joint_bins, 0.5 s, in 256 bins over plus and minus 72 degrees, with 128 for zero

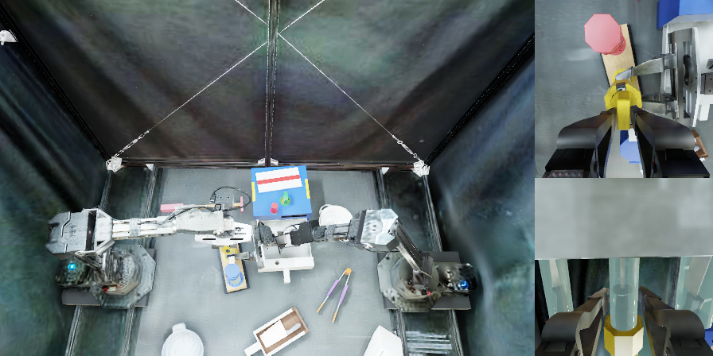R joints -17 35 20 148 56 -162, 71 119 112, -18 98 -5, -98 -18 0, 32. L joints 9 1 9 4 80 -84, 65 120 197, 7 0 -100, 2 -100 1, 12. Camera -223 13 1228, 44 -1 -90, 1 -100 2

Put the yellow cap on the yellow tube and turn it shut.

128 128 128 128 128 128 0 129 126 130 126 125 165 0
